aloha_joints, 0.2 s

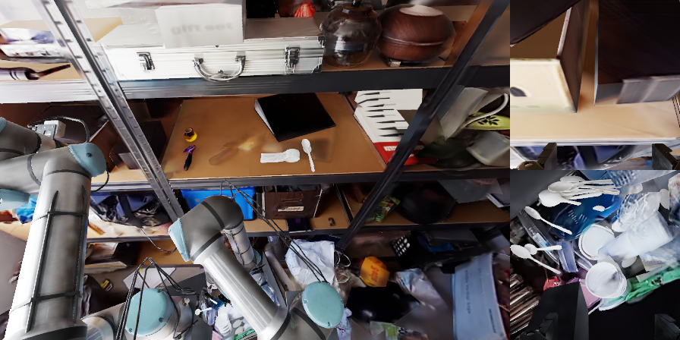R joints 134 -19 121 -181 -75 -123, 121 147 -648, -32 4 -95, -24 -97 4, 88. L joints 108 -114 107 -110 -100 -163, 380 464 120, 48 -3 -88, -3 -100 2, 88. Camera -129 -66 637, 67 -1 -74, -3 -100 -2
[1.880, -1.985, 1.860, -1.916, -1.741, -2.850, 1.00, 2.342, -0.328, 2.116, -3.153, -1.311, -2.145, 1.00]

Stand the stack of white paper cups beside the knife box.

[1.880, -1.985, 1.860, -1.916, -1.741, -2.850, 1.00, 2.279, -0.069, 1.900, -3.047, -1.198, -2.336, 1.00]
